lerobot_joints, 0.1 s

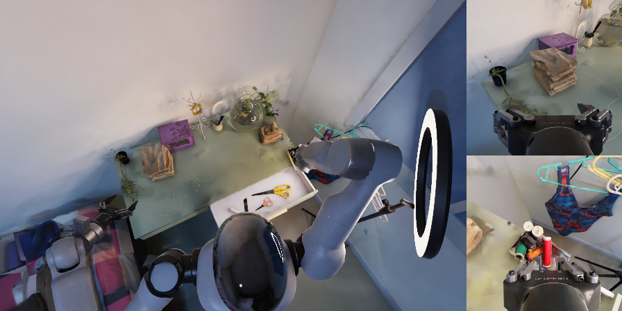R joints 85 81 -157 123 -155 3 13, 443 -351 154, 37 -23 -90, -65 -75 -8, 26. L joints 141 -54 -112 -121 -53 34 51, 302 469 232, 77 -30 -56, -36 -93 1, 102. Camera -16 23 1170, 45 -3 -89, -9 -100 -1
{"right_j1.pos": 84.9, "right_j2.pos": 81.3, "right_j3.pos": -156.8, "right_j4.pos": 123.1, "right_j5.pos": -154.9, "right_j6.pos": 3.0, "right_j7.pos": 12.7, "right_grip.pos": 25, "left_j1.pos": 141.4, "left_j2.pos": -53.5, "left_j3.pos": -112.2, "left_j4.pos": -120.7, "left_j5.pos": -53.1, "left_j6.pos": 33.8, "left_j7.pos": 51.1, "left_grip.pos": 100}

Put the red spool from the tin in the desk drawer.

{"right_j1.pos": 80.6, "right_j2.pos": 80.5, "right_j3.pos": -156.8, "right_j4.pos": 121.1, "right_j5.pos": -155.0, "right_j6.pos": 4.5, "right_j7.pos": 11.5, "right_grip.pos": 25, "left_j1.pos": 141.4, "left_j2.pos": -53.5, "left_j3.pos": -112.2, "left_j4.pos": -120.7, "left_j5.pos": -53.1, "left_j6.pos": 33.8, "left_j7.pos": 51.1, "left_grip.pos": 100}
